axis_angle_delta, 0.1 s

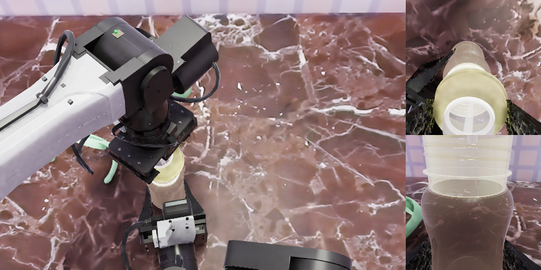R 242 75 47, 98 18 -1, 18 -98 -4, 58. L 259 75 151, 0 -2 -100, 81 -59 1, 61. Camera 2 -2 761, 43 2 -90, 0 -100 -2

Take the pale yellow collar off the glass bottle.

right position: 0.0 -0.1 -0.1; rotation: -1.00 0.07 -0.01 2.0; gripper: 4.7
left position: 0.0 0.1 0.4; rotation: 0.32 0.36 0.87 1.0; gripper: 5.1
